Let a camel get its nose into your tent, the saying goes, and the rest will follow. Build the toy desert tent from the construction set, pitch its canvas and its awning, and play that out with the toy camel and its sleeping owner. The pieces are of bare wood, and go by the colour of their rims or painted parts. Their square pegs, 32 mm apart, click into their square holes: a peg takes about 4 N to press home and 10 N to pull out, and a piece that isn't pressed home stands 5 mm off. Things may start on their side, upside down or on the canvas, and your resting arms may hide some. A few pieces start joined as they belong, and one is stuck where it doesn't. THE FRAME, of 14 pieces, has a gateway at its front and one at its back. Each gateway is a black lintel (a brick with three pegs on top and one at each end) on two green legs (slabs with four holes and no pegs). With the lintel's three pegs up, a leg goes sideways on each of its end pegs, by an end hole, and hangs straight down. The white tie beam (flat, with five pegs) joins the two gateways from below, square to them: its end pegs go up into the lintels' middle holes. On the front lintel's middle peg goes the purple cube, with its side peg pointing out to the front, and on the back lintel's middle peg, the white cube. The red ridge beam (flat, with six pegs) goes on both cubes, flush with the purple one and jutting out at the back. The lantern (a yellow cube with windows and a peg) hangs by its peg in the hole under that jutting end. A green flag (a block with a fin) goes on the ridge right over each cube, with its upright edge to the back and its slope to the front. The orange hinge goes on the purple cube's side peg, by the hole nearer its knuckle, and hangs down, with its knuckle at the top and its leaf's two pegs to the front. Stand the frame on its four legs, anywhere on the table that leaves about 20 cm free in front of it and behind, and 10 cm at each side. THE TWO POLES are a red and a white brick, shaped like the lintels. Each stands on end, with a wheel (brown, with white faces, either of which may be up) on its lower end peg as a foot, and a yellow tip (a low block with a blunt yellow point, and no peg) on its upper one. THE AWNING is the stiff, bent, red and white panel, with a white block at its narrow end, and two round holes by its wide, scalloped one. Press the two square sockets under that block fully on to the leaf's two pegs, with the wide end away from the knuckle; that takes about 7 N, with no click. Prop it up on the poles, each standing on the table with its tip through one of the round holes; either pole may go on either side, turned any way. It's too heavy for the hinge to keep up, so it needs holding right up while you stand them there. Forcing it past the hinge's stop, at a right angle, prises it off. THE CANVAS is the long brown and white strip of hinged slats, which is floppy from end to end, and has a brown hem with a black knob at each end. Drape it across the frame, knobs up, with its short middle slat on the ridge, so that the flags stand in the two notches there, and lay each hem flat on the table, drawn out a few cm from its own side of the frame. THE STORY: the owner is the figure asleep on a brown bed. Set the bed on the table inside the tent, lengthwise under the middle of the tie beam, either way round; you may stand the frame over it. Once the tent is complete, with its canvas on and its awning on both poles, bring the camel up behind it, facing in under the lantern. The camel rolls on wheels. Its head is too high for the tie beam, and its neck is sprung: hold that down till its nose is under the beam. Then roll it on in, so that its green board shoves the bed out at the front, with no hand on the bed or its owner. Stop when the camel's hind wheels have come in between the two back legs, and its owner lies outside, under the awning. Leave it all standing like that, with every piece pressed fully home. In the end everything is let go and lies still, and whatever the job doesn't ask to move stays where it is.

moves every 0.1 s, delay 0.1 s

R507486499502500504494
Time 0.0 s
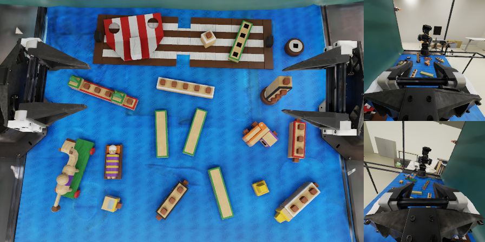C578 R543601286400504502501479598062 L459602287600503498498496400062

R513472498504499509494
R516469494509498507500
R516471493513497504500
R512479492516497499500
R507488493518498495500
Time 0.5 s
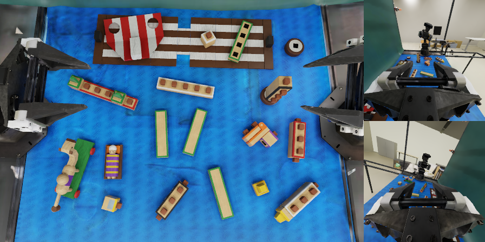C578 R548594285400499500501467594057 L459602287600503498498496400062

R503496495519498491500
R501501496518498489500
R499506498517498488500
R497509499516498487500
R496512501516498485500
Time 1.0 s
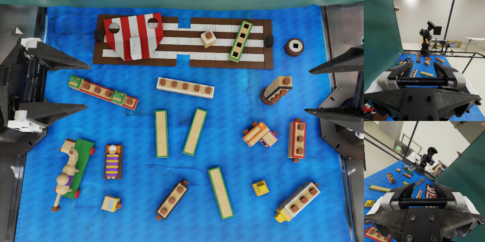C578 R550597284402518500489440579057 L459602287600503498498496400062

R496514501515498484500
R497514502514498485500
R499513502514498486500
R499511503514498486500
R500511504514498485500
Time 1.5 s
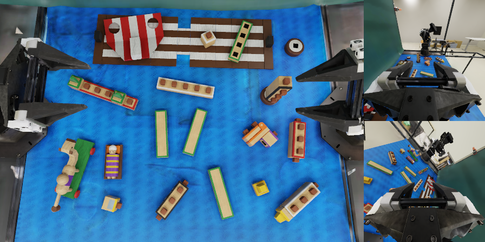C578 R549606285409541504470428563057 L459602287600503498498496400062

R500512505514498485500
R500512506514498485500
R501512506514497485500
R501512507514497484500
R502511507513497484500
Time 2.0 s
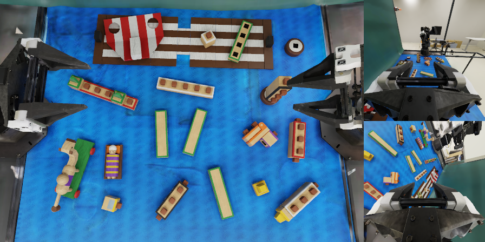C578 R551615288422562512449426544057 L459602287600503498498496400062

R502511507513497484500
R503511508512497485500
R503510508512497484500
R503510509512497484500
R503509508512497484500
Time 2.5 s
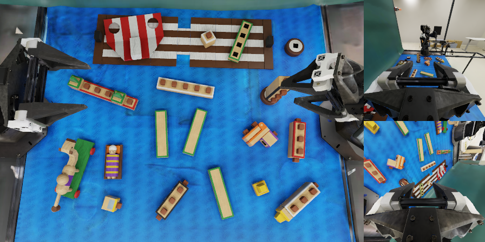C578 R553622292441577523428436528057 L459602287600503498498496400062

R504509508512497484500
R504509508512497483500
R504509508511497483500
R504508508511497483500
R503508508511497483500
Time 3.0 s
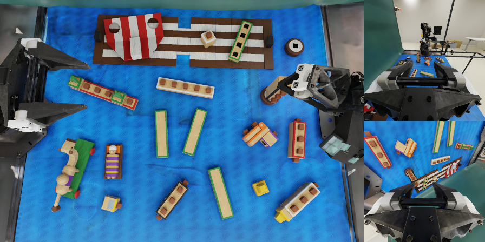C578 R557629296463586534411456515057 L459602287600503498498496400062

R504509508511497482500
R503509507510497482500
R503510507509497482500
R502512506509497482500
R502514506508497482500
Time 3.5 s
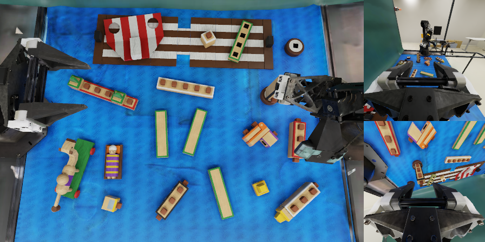C578 R559637299488588546402483506057 L459602287600503498498496400062

R502515505507497486500
R501514503505498490500
R500512503503499493500
R500508502502499496500
R500506503
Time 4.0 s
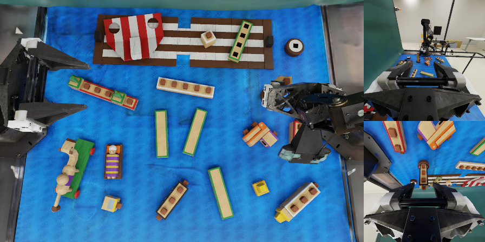C578 R560644300501586551400500503057 L459602287600503498498496400062

R501506503
R501507504
R501507504501500499500
R502507504
R502505505
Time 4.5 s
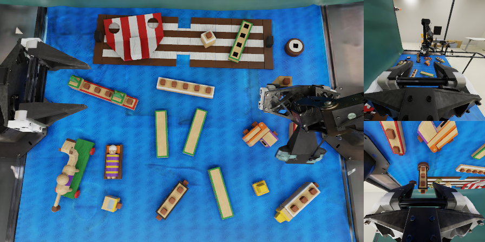C578 R560647300502586551400501501057 L459602287600503498498496400062

R502502504
R502500503
R503499504
R502499503
R503499504
R502499503
R502498503
R502498503
R502498503
R502498503
R502498504
R502498503
R502499503
R502499502
R502499502
R502498502
R501498502
R501498502
R501498502
R501498502
R501498502
R501498502
R501499501
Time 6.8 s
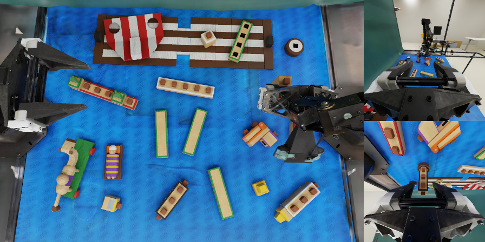C578 R560648301502586552400501502057 L459602287600503498498496400062

hold
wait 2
R501507505
R501514509
R501515509
R501515508
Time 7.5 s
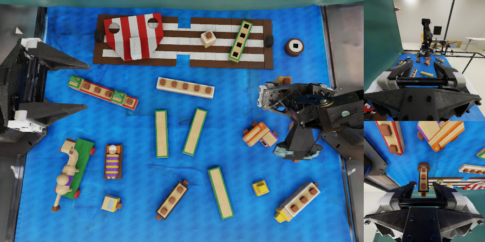C578 R560651303502585552400500503057 L459603287600503498498496400062

R500513506
R501511506
R501510505
R501507504
R501507504
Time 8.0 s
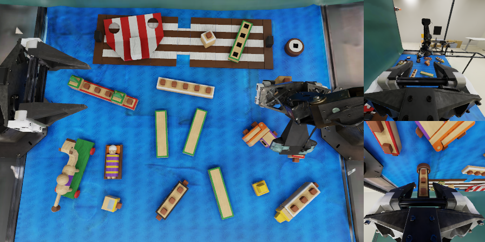C578 R560655306501585552400500502057 L459603287600503498498496400062

R501508504
R501509504
R500506503
R501504501
R501503500
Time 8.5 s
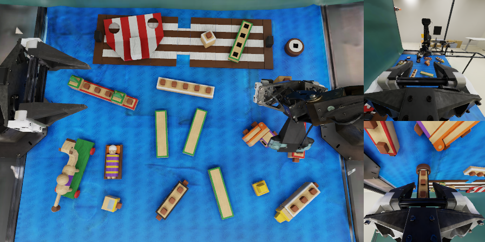C578 R560657307501585552400500502057 L459603287600503498498496400062

R501502500
hold
hold
R501502500
R501502500
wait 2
R500501500501500500460
R500500500501500500460
R500501499500500500460
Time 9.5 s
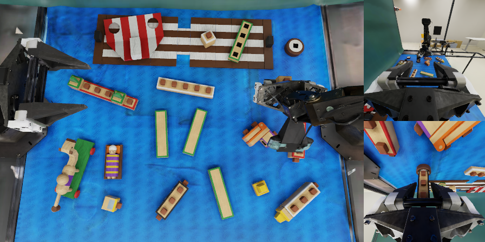C578 R560657307502585552400500503031 L459603287600503498498496400062

R500500499500500500470
R500500500500499500470
R500500499500499500470
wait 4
R497485499500500501490 L512498498505501498500
R495471499500500503490 L523496496511501495500
R494473499500500504490 L520494496509501495500
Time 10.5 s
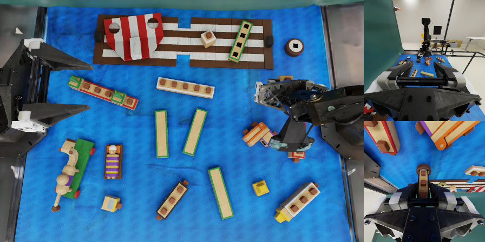C578 R561654307502585553400501503031 L462604287600503498498502400062

R490471496499501507490 L523488495510501492500
R488467494499502509490 L529484493513502490500
R483461490498504514490 L535484492516502488500
R480461488497506518490 L536483491517501486500
R477461486496508521490 L536482491517500485500
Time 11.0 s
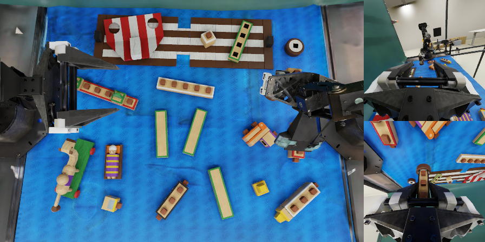C578 R558642306493585552401487508031 L474603286600493497498523403062

R476460485495509522490 L535482490516499484500
R475459484495509521490 L534482491515498483500
R475458484494509521490 L532482492514498482500
R476458484493509520490 L531482492513497482500
R476457484492510521490 L529482492513496482500
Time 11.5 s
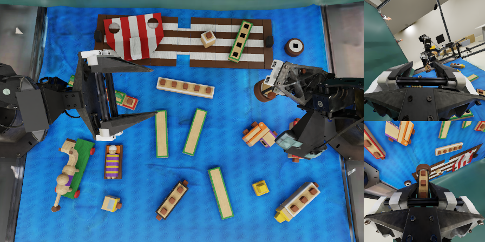C578 R551629301478585549410464523031 L488601284597476496508545411062

R482468488494506515490 L518484493508498487500
R482468488494506514490 L516486494506498488500
R479463486493508516490 L519486495507497487500
R483469488494506513490 L514486495505498489500
R481469487494506512490 L513489495502499492500
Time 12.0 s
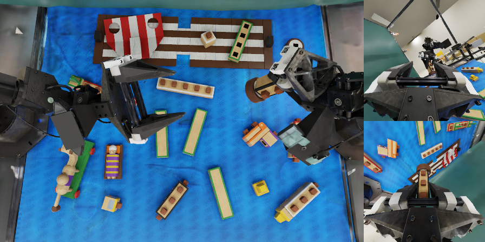C578 R544615296466583545424448538031 L499600282592461497521556420062

R477466486492509514490 L515491496500500494500
R474460483490510516490 L511490496500501495500
R474458482489510517490 L504488497500501496500
R481468486492506512490 L500487498500500496500
R482467487492506512490 L499486498500500496500
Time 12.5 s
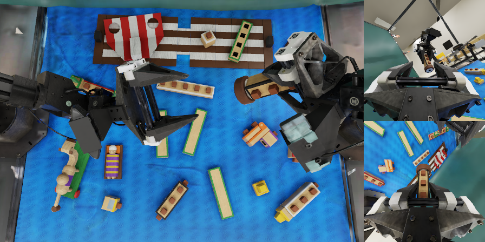C578 R536604292458581541439441553031 L503602282591459496522556420062

R480463486491508514490 L499486497500500496500
R483468487492506512490 L498487498499501496500
R482467486492507512490 L498487497499501497500
R481463486490508513490 L498486497500501496500
R484467488492506512490 L498487498499500497500
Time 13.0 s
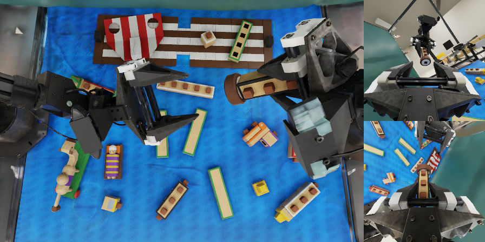C578 R530592287451579538457440568031 L503602282591459497522556420062

R485470488491506511490 L498486498499500497500
R485472488491506511490 L497486497499501496500
R485472488491506511490 L497484497500501496500
R487483489493504509490 L497484497500501496500
R489493491495503507490 L496484498499501496500
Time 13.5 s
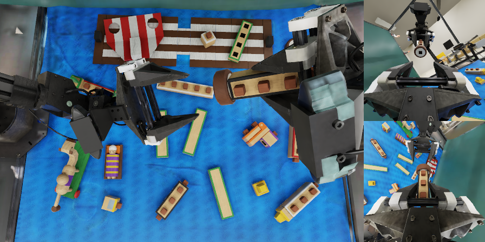C578 R525585284446577535469443576031 L503602282591459497522556420062

R490496492496502505490 L496484498499501496500
R492498494498500503490 L496483498499501496500
R494499495 L496483498499501496500
R494500496499500502490 L496484499499500496500
R495503496 L496484499499500496500
